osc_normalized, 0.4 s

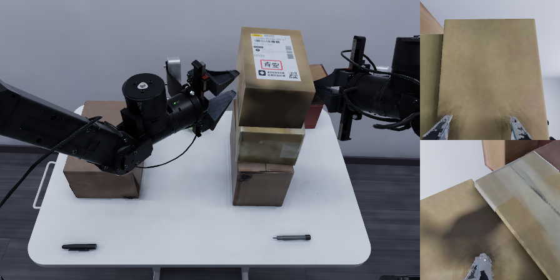R 364 -214 286, 74 50 -46, -54 4 -84, 0. L 373 -62 273, 61 -80 1, -5 -3 100, 45. Camera -120 -4 698, 65 -3 -76, -2 -100 2

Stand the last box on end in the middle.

[-0.060, -0.069, 0.279, 0.013, -0.070, -0.060, 1.00, 0.017, 0.231, -0.029, 0.014, 0.054, 0.028, -0.02]
